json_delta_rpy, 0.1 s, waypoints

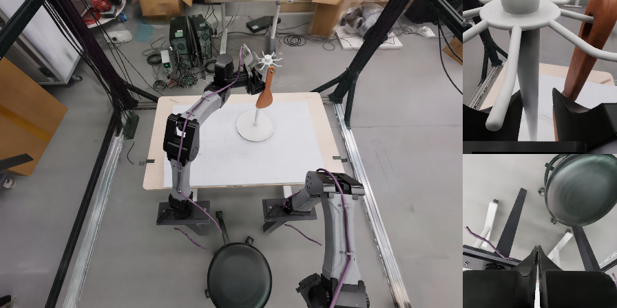R -275 -196 147, -14 -7 -99, -43 90 -1, 0. L 441 -130 318, 18 -98 -2, -98 -18 2, 38. Camera -196 29 911, 47 -1 -88, -3 -100 0

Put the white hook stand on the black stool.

{"right": {"position": {"x": 0.2, "y": 0.0, "z": -0.4}, "rotation": {"roll": -0.1, "pitch": 0.0, "yaw": -0.1}}, "left": {"position": {"x": 5.5, "y": -0.7, "z": 2.2}, "rotation": {"roll": 0.0, "pitch": -0.2, "yaw": 2.3}, "grip": 0.42}}
